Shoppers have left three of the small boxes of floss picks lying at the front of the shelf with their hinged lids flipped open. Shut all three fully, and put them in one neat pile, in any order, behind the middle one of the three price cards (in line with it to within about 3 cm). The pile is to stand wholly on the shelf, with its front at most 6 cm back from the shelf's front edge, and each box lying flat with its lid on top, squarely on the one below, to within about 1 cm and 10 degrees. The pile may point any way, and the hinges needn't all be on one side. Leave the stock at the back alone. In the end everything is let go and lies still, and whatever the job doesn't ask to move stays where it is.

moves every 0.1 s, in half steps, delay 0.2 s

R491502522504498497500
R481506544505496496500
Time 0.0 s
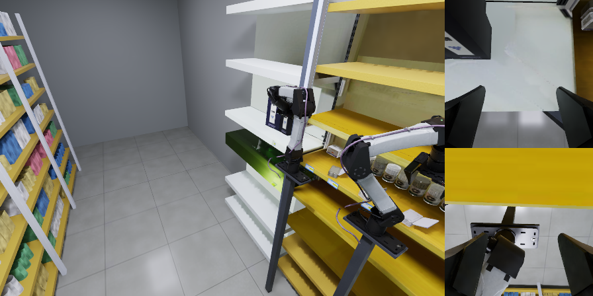C529 R685624399543587524548500412087 L614626582575555536545496411087

R472510562508498493500
R468514565511506492500
R474514559514514491500
R480516555516520490500
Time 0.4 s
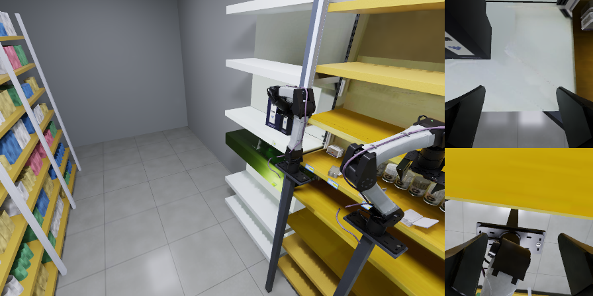C529 R680625409542585533561500421087 L614626582575555536545496411087

R485518553519526490500
R486518556524528485500
R488522557529530484500
R489526560532532483500
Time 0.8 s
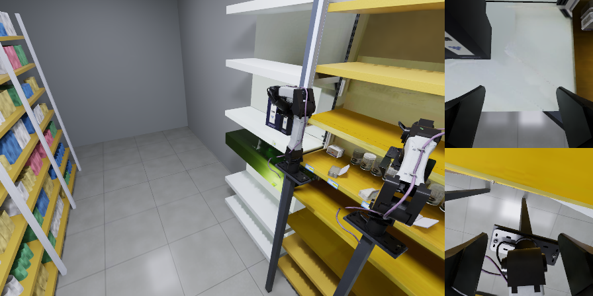C529 R672629420540582542569503428087 L614626582575555536545496411087

R504518545531536485500
R503518549532534483500
R499522554533530481500
R483534563531520480500
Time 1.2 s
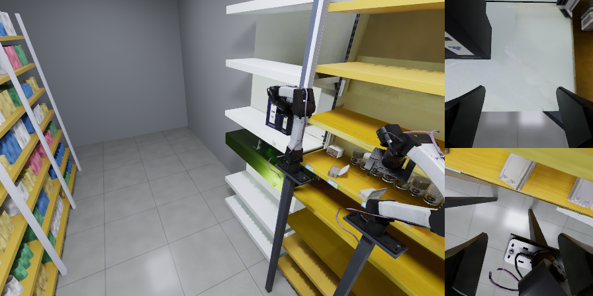C529 R667634428544575549568507427087 L614626582575555536545496411087

R495524549525522482500
R500524552529522484500
R499526558532518483500
R490538567531510480500
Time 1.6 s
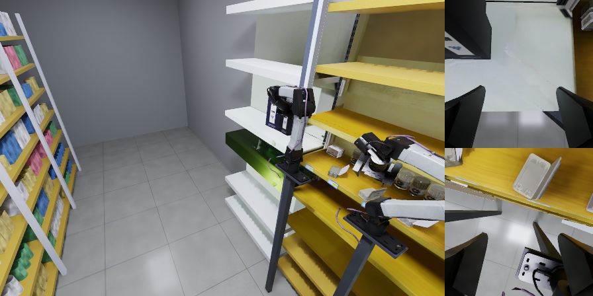C529 R662640436550568554568508427087 L614626582575555536545496411087

R493524555526508484500
R495522561527508487500
R494524567531506489500
R490538571528502485500
